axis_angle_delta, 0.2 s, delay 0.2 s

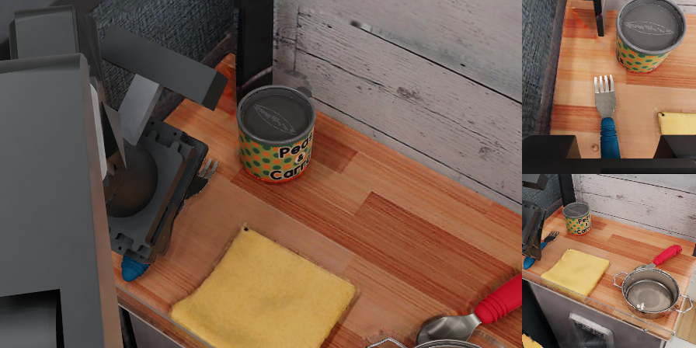R 233 188 13, 56 7 -83, 10 -99 -1, 21. Camera -25 -125 597, 50 37 -78, 60 -80 0

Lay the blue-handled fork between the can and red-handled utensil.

position: -0.2 -0.5 3.7; rotation: 0.18 0.95 0.26 0.7; gripper: 0.0
